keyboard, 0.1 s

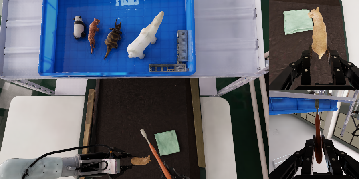R 33 558 -110, -58 -10 81, -81 14 -56, 13. L -81 757 -125, 75 66 -1, 4 -6 -100, 27. Camera 895, -10 97 24, 99 10 0

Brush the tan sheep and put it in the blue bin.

R> x13 L> a4 r4 w4 k1 q1 x27
